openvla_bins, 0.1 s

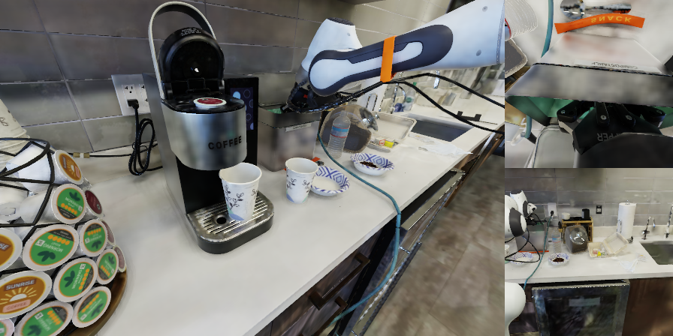R 132 -173 766, -27 58 77, -80 31 -51, 9. Camera 379, 3 -87 -50

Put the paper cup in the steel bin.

128 128 128 128 128 128 87
